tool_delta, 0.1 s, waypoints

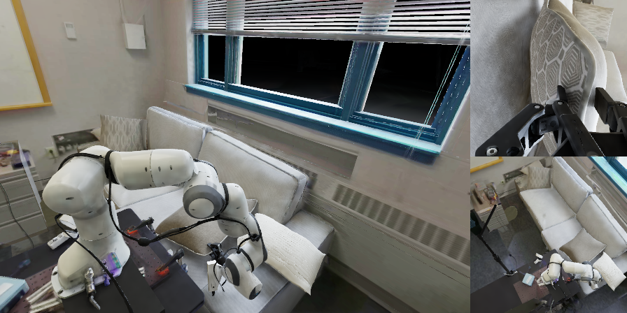R -80 911 811, -59 24 77, -5 -96 26, 32. Camera 1058, 2 44 90, 100 -5 0

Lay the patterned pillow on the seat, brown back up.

R500497498501500500470
